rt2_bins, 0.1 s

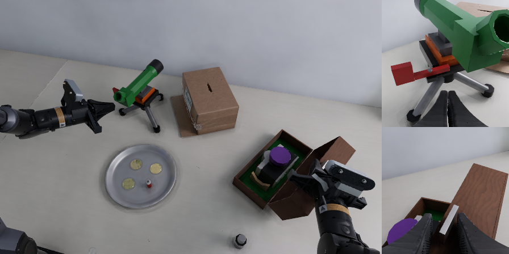R 356 -290 154, 95 -1 -32, -8 -98 -19, 23. L 436 299 111, 73 -60 -33, -63 -77 0, 0. Camera 1 -67 688, 58 15 -80, 25 -97 0

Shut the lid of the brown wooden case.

0 131 133 129 118 132 137 180 128 128 128 128 128 128 255
